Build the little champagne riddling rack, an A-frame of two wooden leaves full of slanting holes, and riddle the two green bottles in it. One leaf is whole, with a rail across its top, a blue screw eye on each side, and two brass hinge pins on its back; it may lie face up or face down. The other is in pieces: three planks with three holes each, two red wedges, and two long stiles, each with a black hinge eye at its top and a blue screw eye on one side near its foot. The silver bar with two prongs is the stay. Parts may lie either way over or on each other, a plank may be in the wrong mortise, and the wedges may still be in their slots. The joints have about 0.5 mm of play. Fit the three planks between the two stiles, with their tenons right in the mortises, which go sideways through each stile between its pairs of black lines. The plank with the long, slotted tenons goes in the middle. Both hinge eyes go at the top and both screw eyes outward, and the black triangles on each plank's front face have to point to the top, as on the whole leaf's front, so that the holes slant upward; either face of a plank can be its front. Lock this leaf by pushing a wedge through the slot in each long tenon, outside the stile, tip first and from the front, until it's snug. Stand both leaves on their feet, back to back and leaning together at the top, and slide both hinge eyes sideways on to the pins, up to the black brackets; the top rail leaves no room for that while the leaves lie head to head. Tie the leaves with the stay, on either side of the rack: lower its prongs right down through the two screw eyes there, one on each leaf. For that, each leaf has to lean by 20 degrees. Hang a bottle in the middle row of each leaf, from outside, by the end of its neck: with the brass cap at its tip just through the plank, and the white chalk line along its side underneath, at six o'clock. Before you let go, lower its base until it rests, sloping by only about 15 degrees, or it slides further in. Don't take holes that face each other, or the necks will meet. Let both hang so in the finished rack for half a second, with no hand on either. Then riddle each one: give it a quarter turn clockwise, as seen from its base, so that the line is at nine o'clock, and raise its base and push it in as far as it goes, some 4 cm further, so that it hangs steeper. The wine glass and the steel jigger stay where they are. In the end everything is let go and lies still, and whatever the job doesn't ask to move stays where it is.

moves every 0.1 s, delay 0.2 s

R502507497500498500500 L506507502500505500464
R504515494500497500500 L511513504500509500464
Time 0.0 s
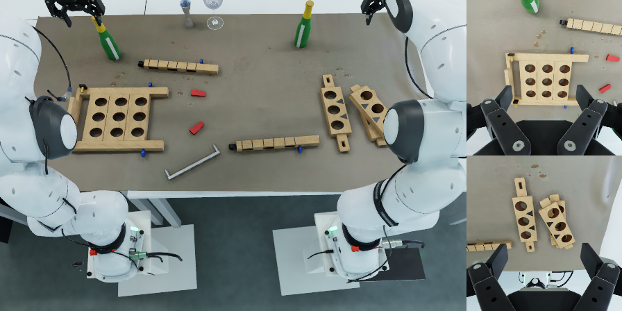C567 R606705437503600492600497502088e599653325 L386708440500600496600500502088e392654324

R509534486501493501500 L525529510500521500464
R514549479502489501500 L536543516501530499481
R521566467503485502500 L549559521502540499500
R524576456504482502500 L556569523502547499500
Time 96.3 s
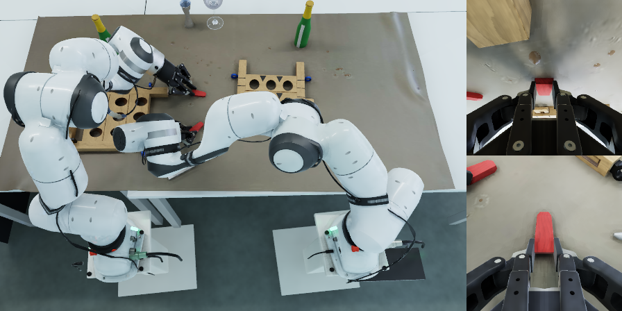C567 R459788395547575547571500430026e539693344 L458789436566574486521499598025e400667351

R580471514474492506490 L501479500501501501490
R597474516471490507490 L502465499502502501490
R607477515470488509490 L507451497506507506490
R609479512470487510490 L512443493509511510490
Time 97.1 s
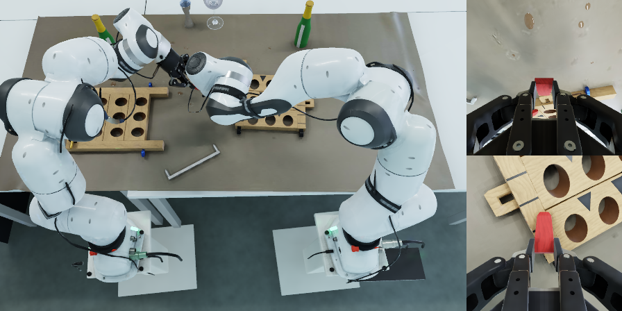C567 R507777408527596506588478458026e577664344 L462772433546588487540492591025e403661340

R588479512476485518490 L543496487529538532490
R586478514476485520490 L541500489532537527490
R582479514477486521490 L536501490539534520490
R578479514477487522490 L525501490540530513490
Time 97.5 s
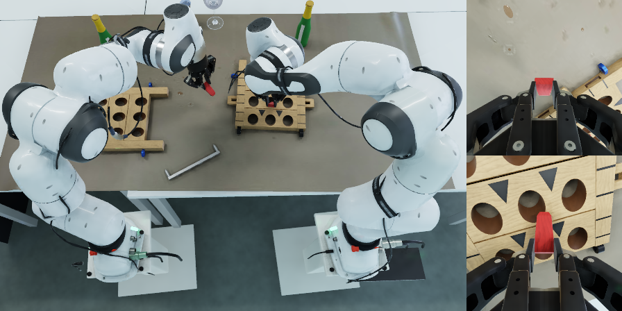C567 R537774413513598482596484479026e589657337 L476768429508599507576489565025e408658332

R547482509484491517490 L513500487530522507490
R531487509486493515490 L504498488525517506490
R505491506491496511490 L500495493523514505490
R507495507489496511490 L502495497525513505490
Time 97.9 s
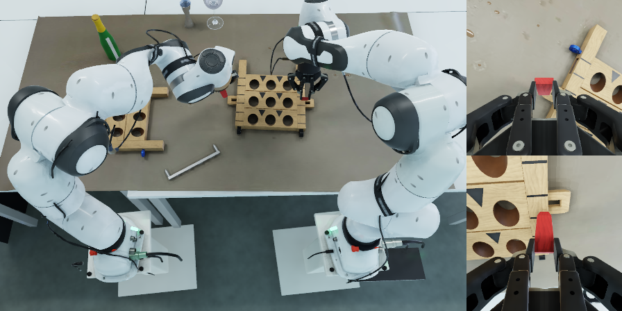C567 R562771417502594466600495493026e595657337 L486770426503590543592480535025e410657327

R502495507491497510490 L506496496525513505490
R502500508493499509490 L509497496528512507490
R497499508495500508490 L509495499524510507490
R496502506495500507490 L514494500532511510490
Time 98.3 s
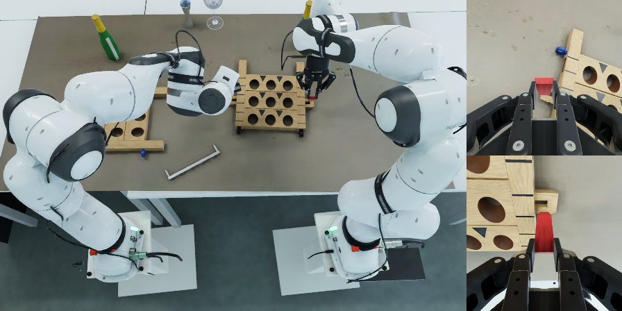C567 R566772417499592460600500498026e598659341 L489770423508575566597478513025e410656324

R494502505496500506490 L515497503533510510490
R493502506497501505490 L517503502533509510490
R493501506497501505490 L515511503523506507490
R493499507498501505490 L510517506515503505490
